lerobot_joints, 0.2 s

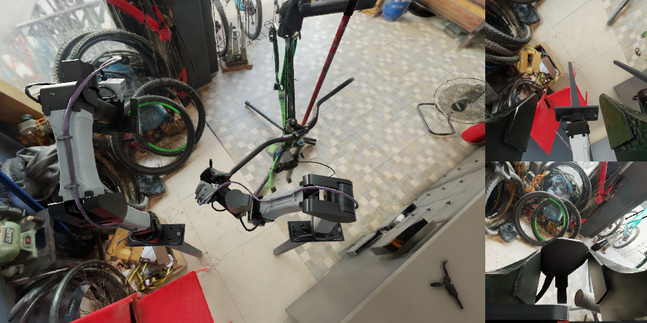R joints 81 98 38 55 33 -31, 176 103 1172, 67 74 -7, 64 -53 56, 62. L joints 11 86 109 -87 6 11, 277 350 1324, 46 -2 -89, -3 -100 1, 87. Camera -138 -6 1908, 45 -3 -89, -3 -100 1
{"right_j1.pos": 80.7, "right_j2.pos": 98.5, "right_j3.pos": 38.4, "right_j4.pos": 55.0, "right_j5.pos": 33.3, "right_j6.pos": -31.2, "right_grip.pos": 71, "left_j1.pos": 10.7, "left_j2.pos": 85.9, "left_j3.pos": 109.0, "left_j4.pos": -86.7, "left_j5.pos": 6.1, "left_j6.pos": 10.9, "left_grip.pos": 100}

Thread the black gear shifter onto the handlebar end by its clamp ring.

{"right_j1.pos": 79.7, "right_j2.pos": 100.6, "right_j3.pos": 38.3, "right_j4.pos": 57.9, "right_j5.pos": 30.3, "right_j6.pos": -32.8, "right_grip.pos": 25, "left_j1.pos": 10.7, "left_j2.pos": 85.9, "left_j3.pos": 109.0, "left_j4.pos": -86.7, "left_j5.pos": 6.1, "left_j6.pos": 10.9, "left_grip.pos": 100}
